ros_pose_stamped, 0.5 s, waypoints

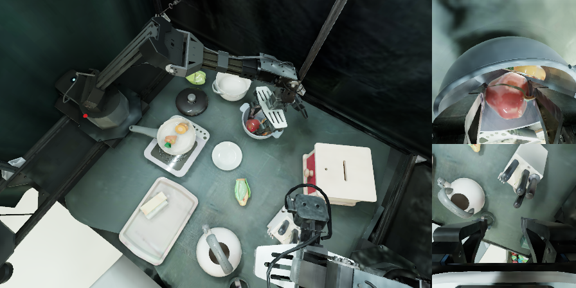R -93 -177 226, 1 -1 -100, 42 -91 1, 47. L 222 40 24, -29 13 -95, -62 -78 9, 47. Camera -115 -31 730, 29 19 -94, 55 -83 0
right_pose: {position: {x: -0.0929, y: -0.1773, z: 0.2263}, orientation: {x: 0.977, y: 0.215, z: 0.002, w: 0.004}}
right_gripper: {position: 0.0471}
left_pose: {position: {x: 0.2216, y: 0.0403, z: 0.0242}, orientation: {x: -0.930, y: 0.330, z: 0.162, w: 0.011}}
left_gripper: {position: 0.0469}

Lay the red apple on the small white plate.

right_pose: {position: {x: -0.0929, y: -0.1770, z: 0.2263}, orientation: {x: 0.977, y: 0.215, z: 0.002, w: 0.004}}
right_gripper: {position: 0.0459}
left_pose: {position: {x: 0.2230, y: 0.0357, z: 0.0959}, orientation: {x: -0.929, y: 0.339, z: 0.148, w: 0.003}}
left_gripper: {position: 0.0060}
